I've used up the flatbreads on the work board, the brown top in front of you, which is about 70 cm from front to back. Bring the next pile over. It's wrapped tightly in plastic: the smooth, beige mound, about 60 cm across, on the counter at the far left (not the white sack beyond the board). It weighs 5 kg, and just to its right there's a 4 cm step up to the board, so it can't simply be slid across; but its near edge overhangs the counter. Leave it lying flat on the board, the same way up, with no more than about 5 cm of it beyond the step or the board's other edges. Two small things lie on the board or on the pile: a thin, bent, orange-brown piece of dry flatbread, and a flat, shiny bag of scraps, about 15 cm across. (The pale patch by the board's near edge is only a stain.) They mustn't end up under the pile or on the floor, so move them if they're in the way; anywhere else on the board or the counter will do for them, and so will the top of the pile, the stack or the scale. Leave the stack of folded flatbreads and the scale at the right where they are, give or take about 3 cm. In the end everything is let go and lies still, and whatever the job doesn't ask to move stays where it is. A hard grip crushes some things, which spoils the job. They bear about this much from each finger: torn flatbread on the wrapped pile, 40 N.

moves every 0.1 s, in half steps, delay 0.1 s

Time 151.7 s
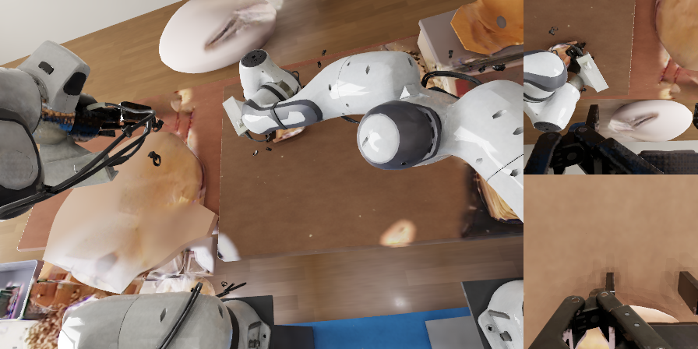C558 R438712406478598503458488590062e533613323 L409594337499588547400500497087e423550188

R488502495
R504498506
R488498495
R486498493
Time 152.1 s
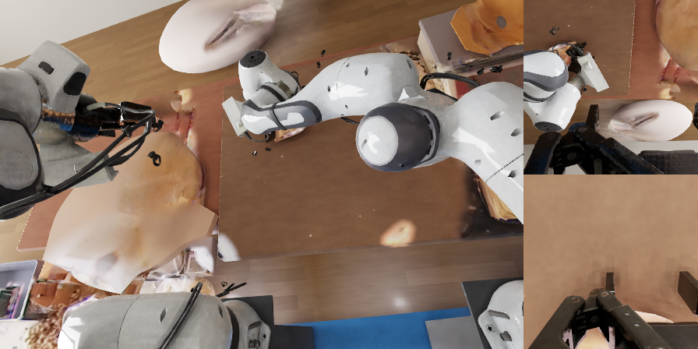C558 R437712405478598503458488590062e532614322 L409594337499588547400500497087e423550188

R492500497
hold
hold
hold
